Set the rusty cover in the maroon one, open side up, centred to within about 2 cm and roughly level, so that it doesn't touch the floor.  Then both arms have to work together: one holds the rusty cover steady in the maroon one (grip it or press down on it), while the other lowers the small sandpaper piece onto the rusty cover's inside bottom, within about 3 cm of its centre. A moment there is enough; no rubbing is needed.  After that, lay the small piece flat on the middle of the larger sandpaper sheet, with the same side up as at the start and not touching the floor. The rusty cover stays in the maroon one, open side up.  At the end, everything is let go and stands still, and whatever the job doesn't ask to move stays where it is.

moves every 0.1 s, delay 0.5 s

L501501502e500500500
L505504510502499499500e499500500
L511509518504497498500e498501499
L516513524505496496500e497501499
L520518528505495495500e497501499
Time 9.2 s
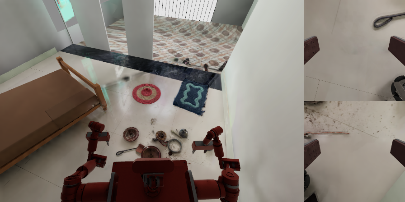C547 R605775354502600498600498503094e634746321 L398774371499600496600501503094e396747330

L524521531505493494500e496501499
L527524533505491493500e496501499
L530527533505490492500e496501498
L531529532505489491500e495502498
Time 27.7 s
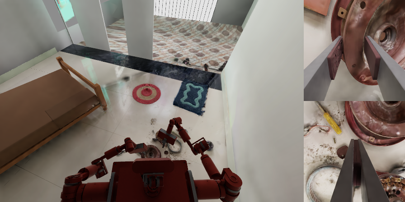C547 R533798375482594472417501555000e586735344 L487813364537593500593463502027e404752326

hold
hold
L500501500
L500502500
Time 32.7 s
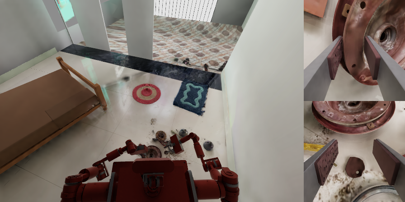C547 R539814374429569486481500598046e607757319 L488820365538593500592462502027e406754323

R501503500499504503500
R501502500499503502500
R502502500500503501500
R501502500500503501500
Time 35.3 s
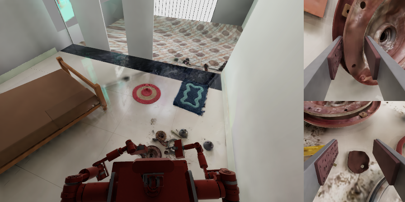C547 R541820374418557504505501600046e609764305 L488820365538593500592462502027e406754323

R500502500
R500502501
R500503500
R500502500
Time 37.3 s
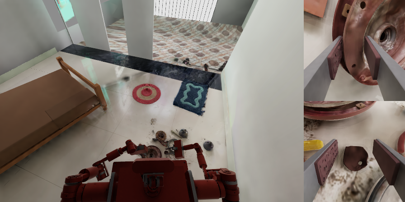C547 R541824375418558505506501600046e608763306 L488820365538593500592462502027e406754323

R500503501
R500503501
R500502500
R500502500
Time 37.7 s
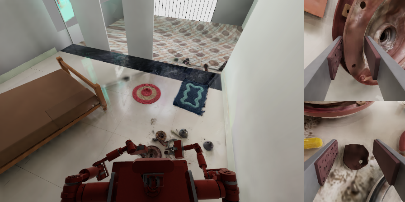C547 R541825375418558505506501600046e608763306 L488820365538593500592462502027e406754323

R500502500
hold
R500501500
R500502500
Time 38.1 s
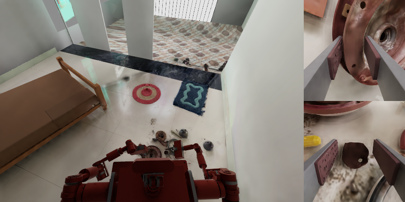C547 R542826375418558505506501600046e607763307 L488820365538593500592462502027e406754323

R500502500
hold
hold
hold
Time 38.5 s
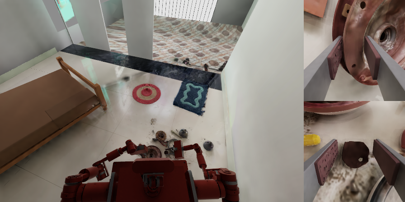C547 R542827375418558505506501600046e607763307 L488820365538593500592462502027e406754323

hold
hold
R500500500500500500495
R500501500500500500495
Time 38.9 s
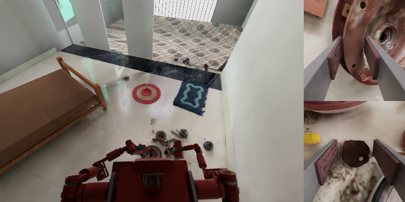C547 R542827375418558505506501600046e607763307 L488820365538593500592462502027e406754323

R500501500500500500489
R500500500500500500489
R500500500500500500489
R500500500500500500489
R500500500500500500489
R500500500500500500489
R500500500500500500495
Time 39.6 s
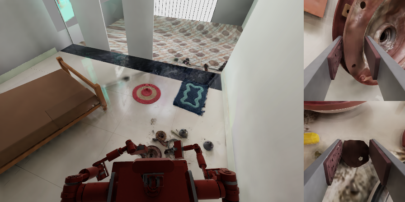C547 R541828375418558505506500600031e607763307 L488820365538593500592462502027e406754323

R500500500500500500495
R500500500500500500495
R501500500500500500505
hold
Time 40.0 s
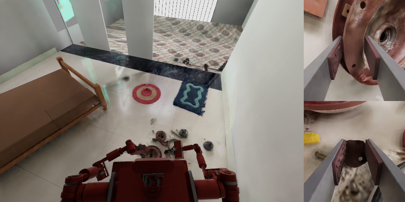C547 R541828375418558505506500600025e607763307 L488820365538593500592462502027e406754323

hold
R499496500499501499500
R499493500499501497500
R498492500499504493500
R496491499499508489500
R495492498499510490500
R494493498499511492500
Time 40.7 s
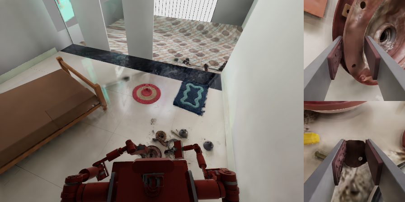C547 R541827375419558505507501600025e607764306 L488820365538593500592462502027e406754323

R496497498499506496500
R498499499
hold
hold
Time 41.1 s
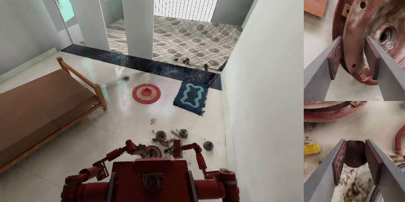C547 R540823376428568512518501598024e607765301 L488820365538593500592462502027e406754323

hold
Re500500499
R500500500499501500500e500500499
R500500500497503501500e500500499
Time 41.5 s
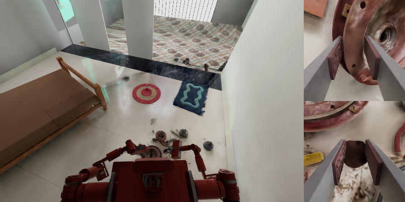C547 R539822375431570516523501597024e606766297 L488820365538593500592462502027e406754323

R500500500496504501500e500500499
R500500500495505501500e500500499
R500500500494507502500e500500499
R500500500493508502500e501500499
R500500500491509502500e500500500
R500499500490510502500e500500501
R500499500490511503500e500500500
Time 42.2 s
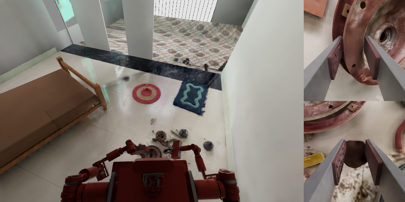C547 R539822375431571515528507596025e606766297 L488820365538593500592462502027e406754323

R500500500489511503500e500500500
R500500500488512503500e500500501
R500500500487513503500e500500500
R500500500486514503500e500500500
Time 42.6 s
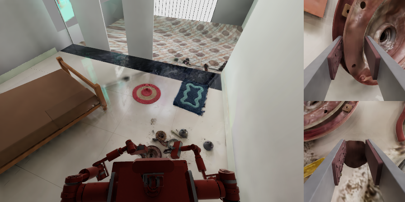C547 R539822375431571516541521589025e606766297 L488820365538593500592462502027e406754323

R500500500486515504500e500500500
R500500500485515504500e500500499
R500500500484516504500e500500501
R500500500484517504500e500500500
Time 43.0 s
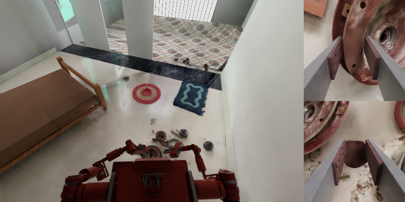C547 R539822375431571515555538574025e606766297 L488820365538593500592462502027e406754323

R499500500484517504500e500500499
R499500501484517504500e500500500
R500500500483517504500e500500500
R500500500483517504500e500500500
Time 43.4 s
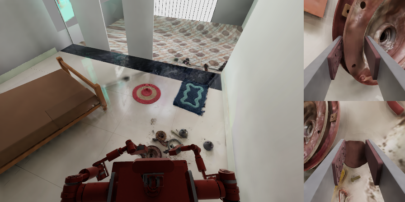C547 R539822375431571515567556549025e606766297 L488820365538593500592462502027e406754323

R500500500483518504500e500500500
R500499500483518505500e500500499
R500500500483517505500e500500500
R500500500482518504500e500500501
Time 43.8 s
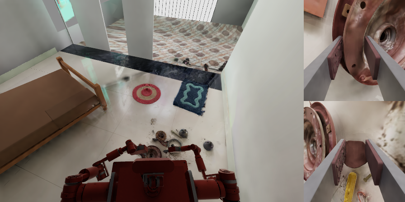C547 R539822375431570516572568514025e606766297 L488820365538593500592462502027e406754323

R500500500482518504500e500500500
R500500500483517504500e500500500
R500500500483517504500e500500499
R500500500484517504500e500500499
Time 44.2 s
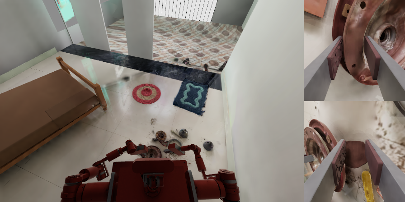C547 R539822375431570515567571477024e606766297 L488820365538593500592462502027e406754323

R500500500484517504500e501500499
R500500500484517504500e501500499
R500500500485516504500e500500499
R500499500485515504500e500500500
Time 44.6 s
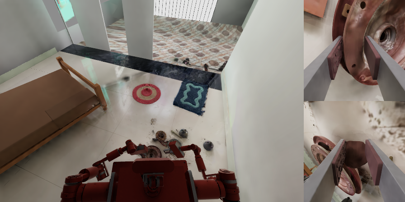C547 R539822375431571515551563442024e606766297 L488820365538593500592462502027e406754323

R500499500485515504500e500500500
R500500500486514504500e500500500
R499500500487513503500e500500500
R499500500488513503500e500500499
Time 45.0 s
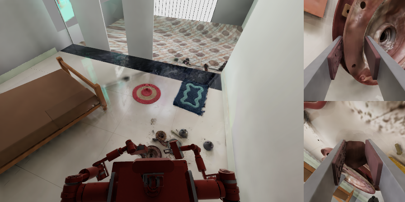C547 R539822375431570516530548417024e606766297 L488820365538593500592462502027e406754323

R500500500489512503500e500500499
R500500500489511503500e500500500
R500500500490510502500e500500500
R500500500491509502500e500500500
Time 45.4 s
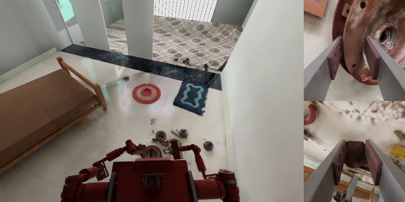C547 R539823375431570515508529405024e606766297 L488820365538593500592462502027e406754323

R500500500492508502500e500500500
R500500500493507502500e500500499
R500500500494506501500e500500499
R500500500496504501500e500500499
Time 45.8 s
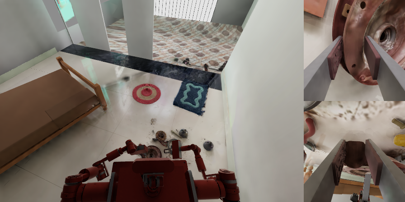C547 R539822375431570516491513401024e606766297 L488820365538593500592462502027e406754323

R500499500497503501500e500500499
Re500500499
Re500500499
hold
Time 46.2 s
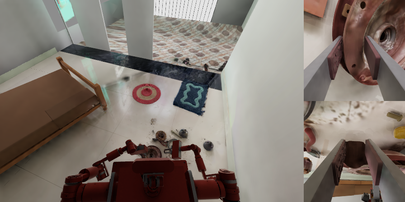C547 R539823375431571515480501402024e606766297 L488820365538593500592462502027e406754323

hold
hold
hold
R499502500501502504500
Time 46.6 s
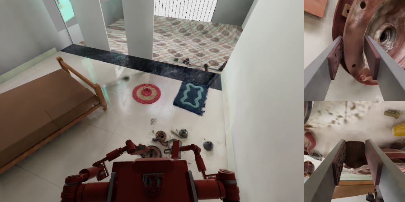C547 R539823375431571515477499403024e606767297 L488820365538593500592462502027e406754323

R499504500503503507500
R499506499502503508500
R499504500502503507500
R499502500501502504500
R499502499501501503500
R499502500501501504500
R499503500501501504500
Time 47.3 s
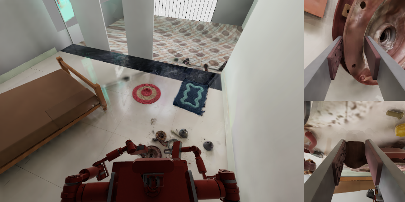C547 R539824375426564519475500403024e606767294 L488820365538593500592462502027e406754323

R499503500501501504500
R499502500501501504500
R500502500501501504500
R500502500501501503500
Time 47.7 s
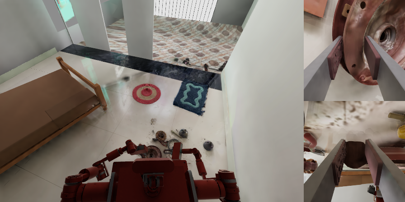C547 R538825375422559522473500404024e605768292 L488820365538593500592462502027e406754323

R499502500501501503500
R499502500501500503500
R499502500500500503500
R500502500500500503500
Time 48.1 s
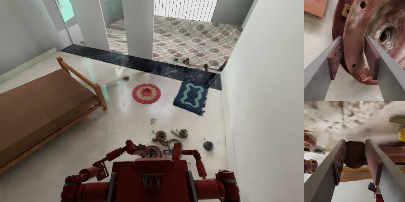C547 R538825375419554524472500404024e605768291 L488820365538593500592462502027e406754323

R500502501501500503500
R499502500501500503500
hold
hold
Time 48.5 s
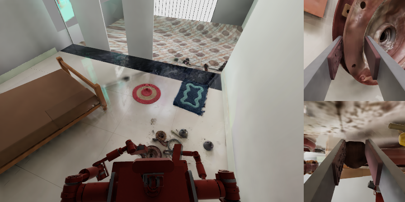C547 R538827375417551525471499404024e604768291 L488820365538593500592462502027e406754323

hold
hold
hold
R500500500500500501527
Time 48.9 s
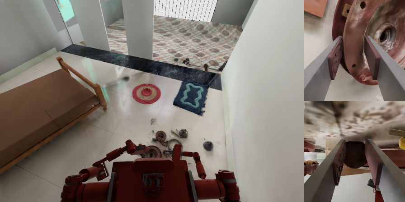C547 R538827375416547525471499404024e604768292 L488820365538593500592462502027e406754323

R500500500500500501527
R500500500500500500514
hold
hold
hold
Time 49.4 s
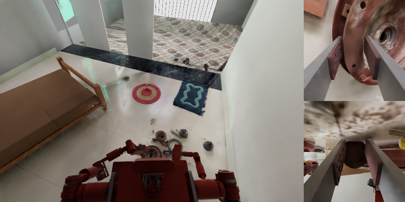C547 R538828375415547525471499404036e604768292 L488820365538593500592462502027e406754323

hold
hold
hold
hold
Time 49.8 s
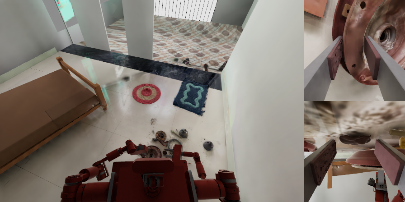C547 R538827375415547525471499404050e604768292 L488820365538593500592462502027e406754323

R501497500499500495500
R501493500497500490500
R501490500496500486500
R502489499495500484500
R503489500496499483500
R503490500496499483500
R503492500495500483500
R502492501495500483500
R501493501495499483500
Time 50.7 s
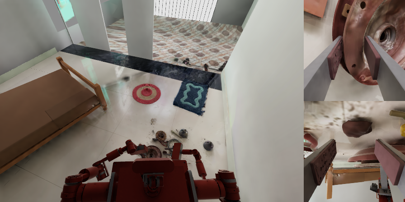C547 R538823375426563523469498405050e605768292 L488820365538593500592462502027e406754323

R502494501495499483500
R501496501508480487500
R499498501520460492500
R501501500522455493500
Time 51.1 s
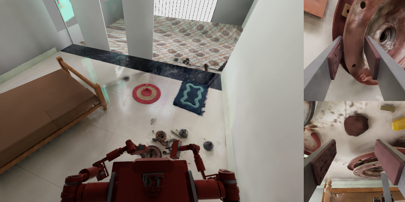C547 R540820375444581517469499405050e605766299 L488820365538593500592462502027e406754323

R501501500522454492500
R501500501522454492500
R501499501522455493500
R501500500522455493500
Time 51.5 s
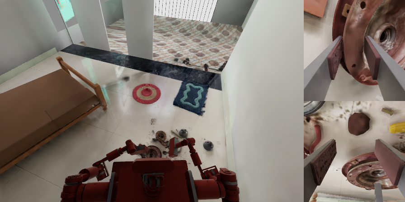C547 R540818374456589513500514401050e604763307 L488820365538592500592462502027e406754323

R501500501522455493500
R501500501522455493500
R501500501522455493500
R501500500522455492500
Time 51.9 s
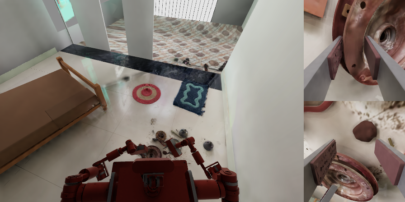C547 R540818375457589513564540434050e612761312 L488820365538592500592462502027e406754323

R501499501522455492500
R500499501522454493500
R500500501522454493500
R501500500522455493500
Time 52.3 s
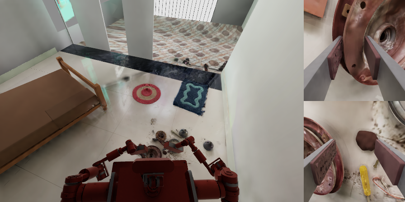C547 R540818375456589513590543506050e619757316 L488820365538592500592462502027e406754323

R501500501522455493500
R501500501513475496500
R500499501503495499500e499502498
R500500500e497503497
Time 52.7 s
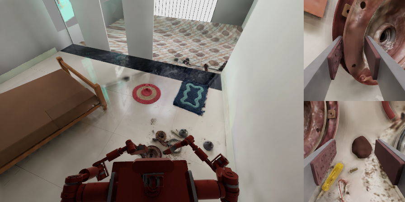C547 R539818375457589513563520575050e623753320 L488820365538592500592462502027e406754323

hold
hold
hold
R499504500
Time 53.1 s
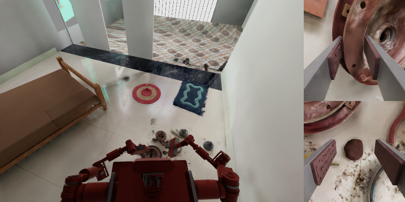C547 R540818375457589514530500595050e626751323 L488820365538592500592462502027e406754323

R498507499500499501500
R497507499
R498507499500500502500e496508491
R499507499e495508490
R499507499500500501500
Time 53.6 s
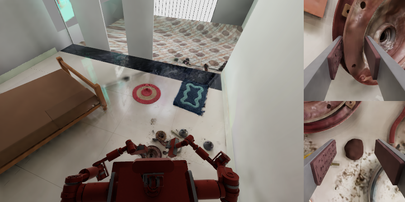C547 R540818375457589513530500595050e625752322 L488820365538592500592462502027e406754323

R498506500
R499505500500500501500
R499504500
R500504500
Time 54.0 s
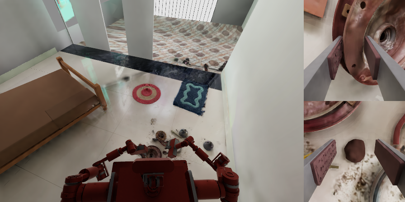C547 R539822374455588513529501596050e624753320 L488820365538592500592462502027e406754323

R500504500
R500504499501499501500
R500503500
R499502499
